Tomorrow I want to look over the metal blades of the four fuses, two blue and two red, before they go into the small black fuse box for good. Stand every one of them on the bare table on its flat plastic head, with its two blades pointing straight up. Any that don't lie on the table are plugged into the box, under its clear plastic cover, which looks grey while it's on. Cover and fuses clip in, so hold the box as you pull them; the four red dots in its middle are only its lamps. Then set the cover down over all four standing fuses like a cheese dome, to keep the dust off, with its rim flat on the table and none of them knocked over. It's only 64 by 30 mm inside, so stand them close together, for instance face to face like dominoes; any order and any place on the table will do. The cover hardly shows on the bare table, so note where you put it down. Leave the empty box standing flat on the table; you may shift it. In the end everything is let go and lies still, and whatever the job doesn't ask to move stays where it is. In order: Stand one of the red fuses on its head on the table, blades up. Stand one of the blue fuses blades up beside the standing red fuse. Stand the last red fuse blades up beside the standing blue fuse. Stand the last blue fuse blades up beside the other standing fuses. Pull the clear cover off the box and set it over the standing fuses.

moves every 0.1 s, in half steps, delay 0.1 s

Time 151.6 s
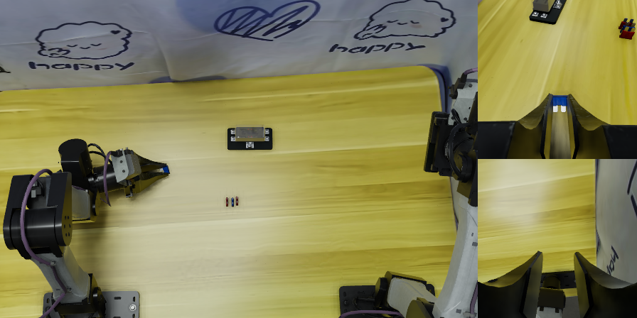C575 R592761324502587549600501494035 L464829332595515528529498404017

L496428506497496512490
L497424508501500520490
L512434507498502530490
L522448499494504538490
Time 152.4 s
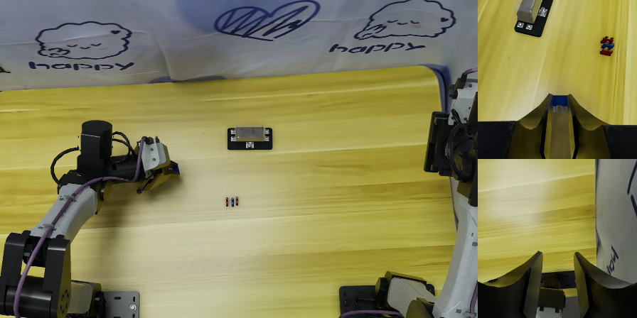C575 R592761324502587549600501494035 L474816327588544518523494403017

L543464491502504538490
L563468490503510542490
L567472494505508542490
L560492496503504544490
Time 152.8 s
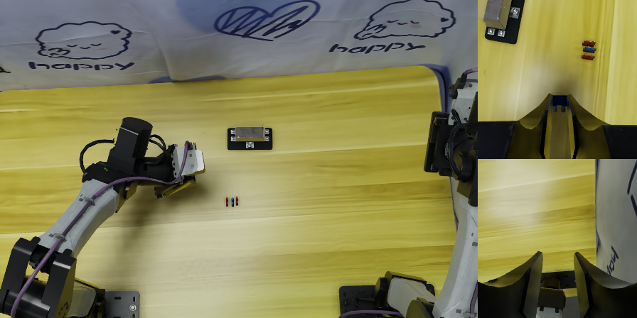C575 R592761324502587549600501494035 L484816322578562510516496401017

L558512496499502546490
L536508504500498532490
L538496506502498530490
L548484507504500532490
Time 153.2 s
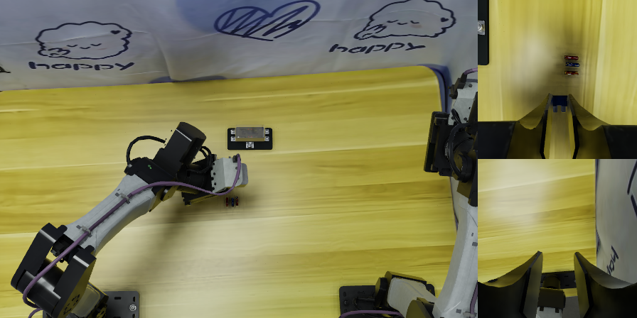C575 R592761324502587549600501494035 L492821318562579503512494401017

L568482504506504534490
L564488498506506532490
L542492499504502530490
L528492504504498524490
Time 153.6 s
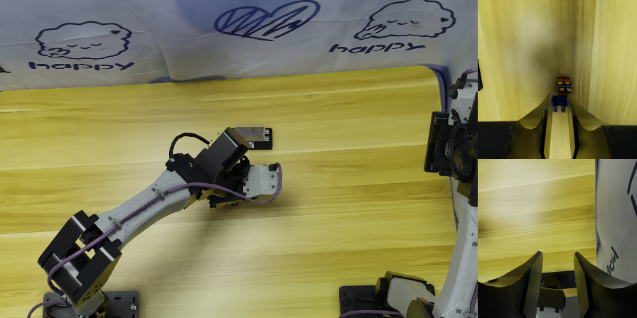C575 R592761324502587549600501494035 L503823315546589499505496400017

L524490508505498518490
L521486509505498514490
L523484512505498510490
L523482512506498506490
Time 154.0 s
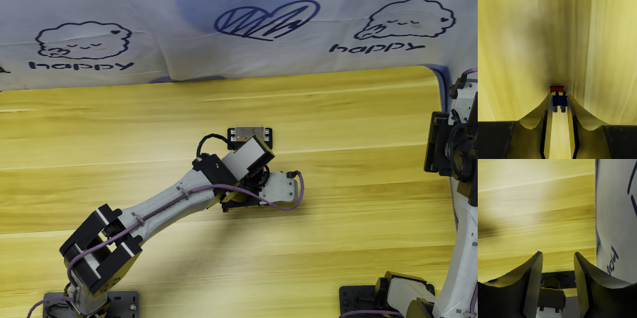C575 R592761324502587549600501494035 L506825314536593498504497400017

L521482511506500504490
L523482512506500504490
L525482512506500504490
L523480512
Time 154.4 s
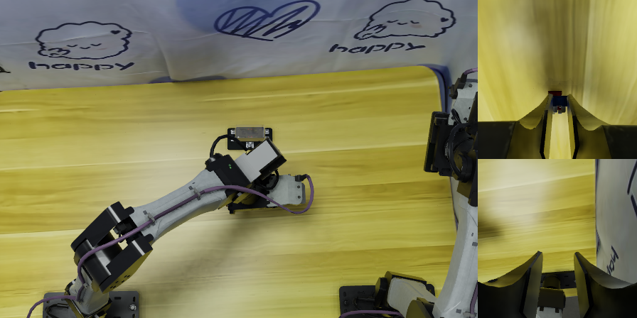C575 R592761324502587549600501494035 L508826313530595498503497400017

L515478513
L511476515504498496490
L513476517504498494490
L515474519504498494490
